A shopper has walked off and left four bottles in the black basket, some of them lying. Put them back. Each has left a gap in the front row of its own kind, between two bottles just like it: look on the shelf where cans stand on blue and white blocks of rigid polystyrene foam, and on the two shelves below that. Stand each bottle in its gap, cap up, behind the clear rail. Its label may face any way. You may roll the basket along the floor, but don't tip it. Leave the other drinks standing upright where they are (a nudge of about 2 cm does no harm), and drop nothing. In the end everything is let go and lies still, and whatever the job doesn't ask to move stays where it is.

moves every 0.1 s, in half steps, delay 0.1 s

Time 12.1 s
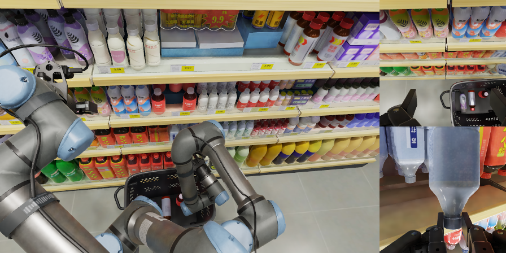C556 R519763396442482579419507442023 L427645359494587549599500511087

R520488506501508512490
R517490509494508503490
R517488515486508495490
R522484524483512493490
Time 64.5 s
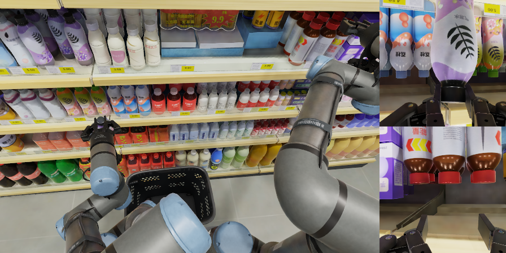C556 R647595429506525597400500506062 L431675378469526591406502467030

L463366491533498515490
L465368491529500514490
L463368491527500514490
L462366495521502514490
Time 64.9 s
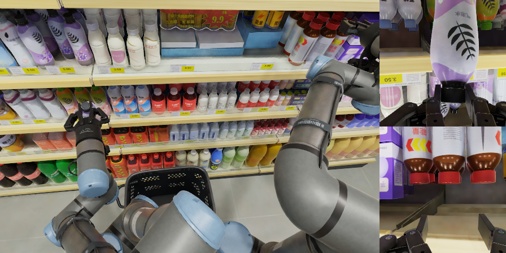C556 R647595429506525597400500506062 L424652377467505594406500467030

L460370499517502511490
L453374510507506509490
L450378518502506504490
L445384532492508499490
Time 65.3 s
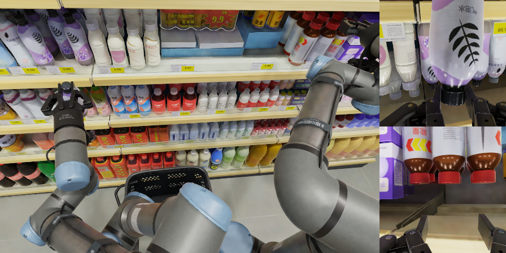C556 R647595429506525597400500506062 L417629378469495595405497469031

L446388540486508495490
L441396553481510490490
L441400559477510488490
L438406565475512488490
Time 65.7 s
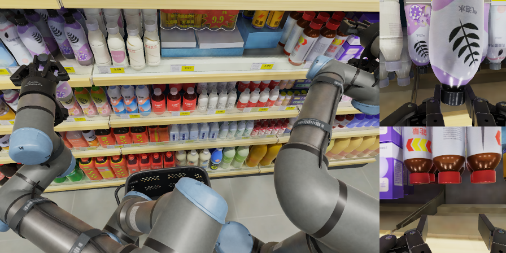C556 R647595429506525597400500506062 L406610385474505596403499474031

L438410567473512488490
L460444545483508493490
L484474521492504497490
hold
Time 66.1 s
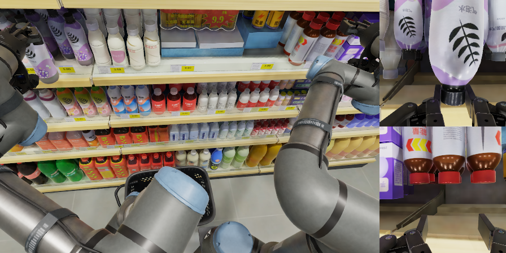C556 R647595429506525597400500506062 L397596395481520596402502480031

hold
hold
hold
L503494508510500501490
L505490516518500500490
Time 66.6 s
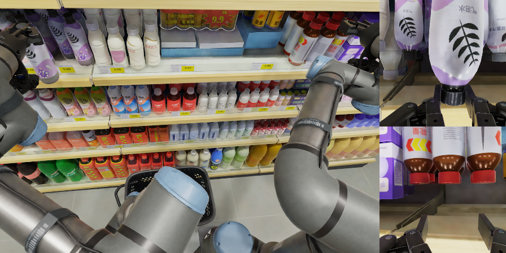C556 R647595429506525597400500506062 L397596396481519596402502480031

L506490525526500498490
L506490525524500498490
L504494528516500499490
L499498532506500499490
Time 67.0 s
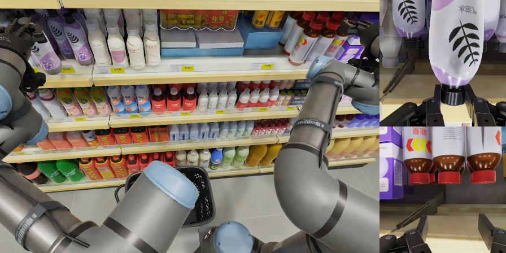C556 R647595429506525597400500506062 L398594399481506598402505481031

L495500534
L495498534
L497498530
L497498530
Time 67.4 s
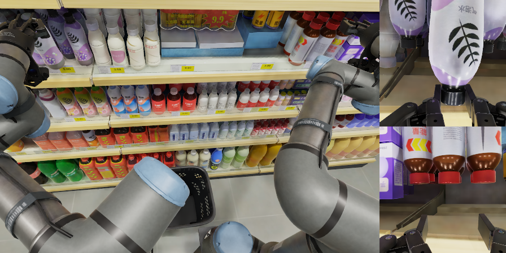C556 R647595429506525597400500506062 L397594405481505598402506481030

L497500532
L495498534
L497500534
L495498530
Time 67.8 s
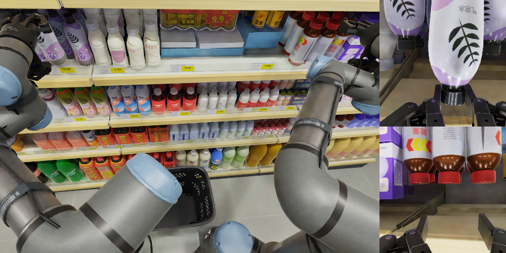C556 R647595429506525597400500506062 L397594411481505598402506481030

L497500530
L495500532
L497502532
L498514522
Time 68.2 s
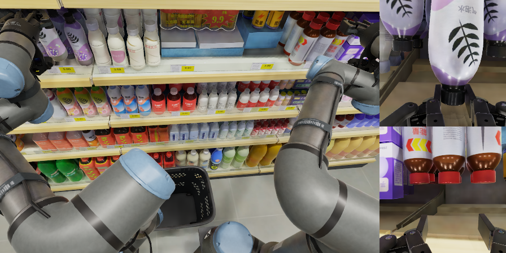C556 R647595429506525597400500506062 L396595416481505598402506481030

L499524512
L499532506
L500524504
L499522510496500500490
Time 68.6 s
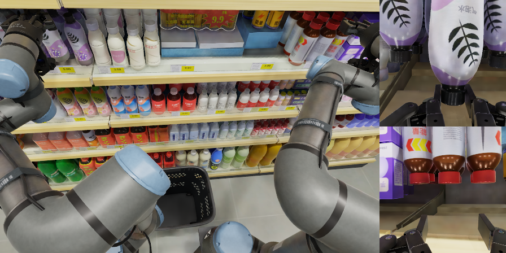C556 R647595429506525597400500506062 L396598419481504598402506481030

L499522516490500499490
L498528524486500499490
L498526522486500499490
L496526522488500499490
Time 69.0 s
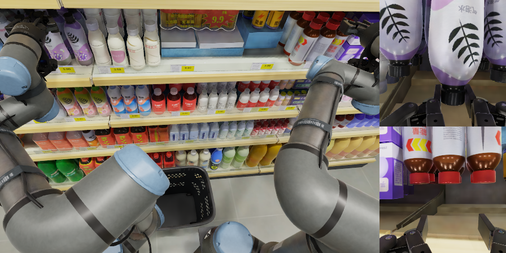C556 R647595429506525597400500506062 L396603421481510598402505481030

L496524520488500499490
L499514514492500499490
L501506506
L502500502500500500522
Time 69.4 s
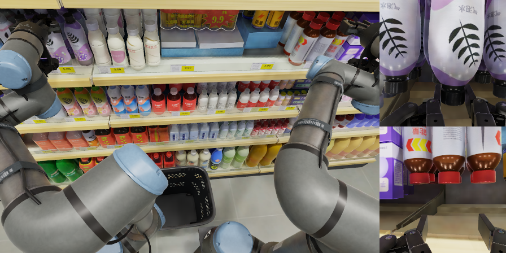C556 R647595429506525597400500506062 L395606424481516597402505480030

L500500502500500500522
L500498500500500500522
L500500500500500500514
L504488480
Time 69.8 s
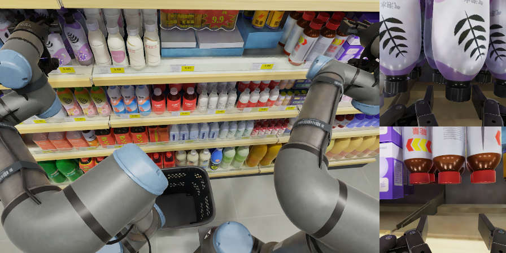C556 R647595429506525597400500506062 L395606425481516597402504480050

L509474459
L514452425
L518442409
L521432397
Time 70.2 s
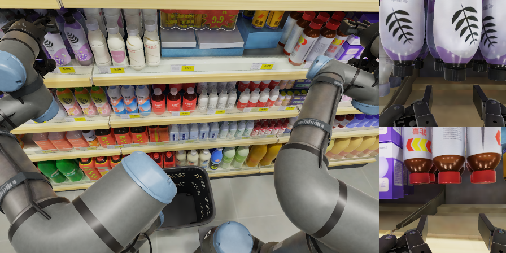C556 R647595429506525597400500506062 L397601416481516597402504480052

L521434397
L514458433
L505484470
hold
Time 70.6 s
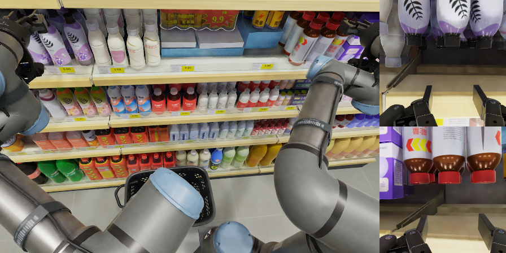C556 R647595429506525597400500506062 L400590401481516597402504480052

hold
hold
hold
hold
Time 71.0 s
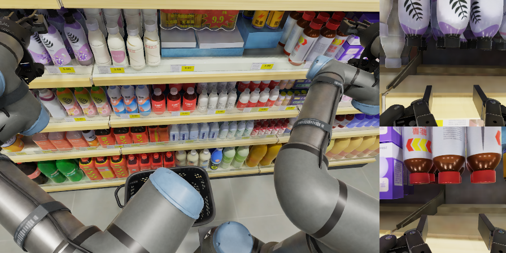C556 R647595429506525597400500506062 L400591401481516597402504480052

hold
hold
hold
hold
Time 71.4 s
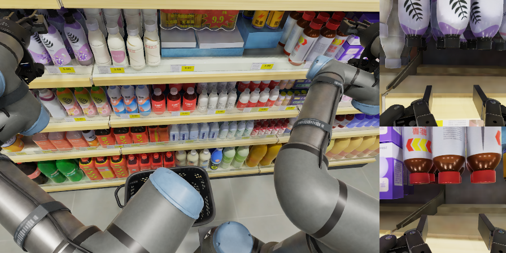C556 R647595429506525597400500506062 L400591401481516597402504480052

hold
hold
hold
hold
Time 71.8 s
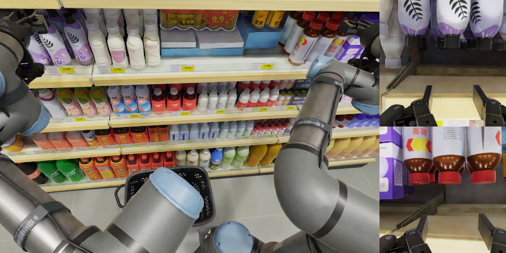C556 R647595429506525597400500506062 L400591401481516597402504480052

done
